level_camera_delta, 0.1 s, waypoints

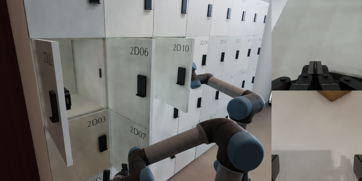R 241 401 1469, -59 62 52, 72 11 69, 85. L -47 685 772, 12 43 90, 6 -90 42, 1. Camera 888, 0 30 95, 100 0 0

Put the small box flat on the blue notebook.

R477474564514490506501 L500500500500500500499
